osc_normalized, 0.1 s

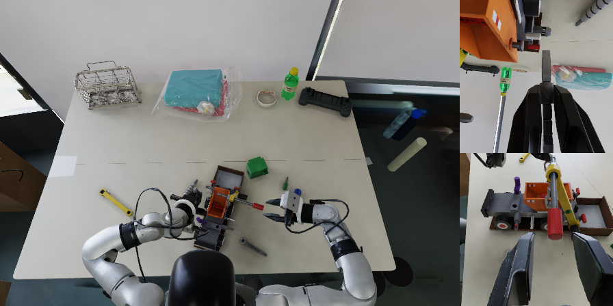R 258 -162 166, 27 86 -43, 96 -29 1, 33. L 322 49 131, 73 -31 -62, 31 94 -11, 11. Camera -5 -37 995, 48 -2 -88, -3 -100 1

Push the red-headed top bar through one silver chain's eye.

[0.001, -0.003, 0.000, 0.000, 0.000, 0.000, 0.19, -0.013, -0.031, -0.034, 0.023, -0.010, 0.003, 1.00]
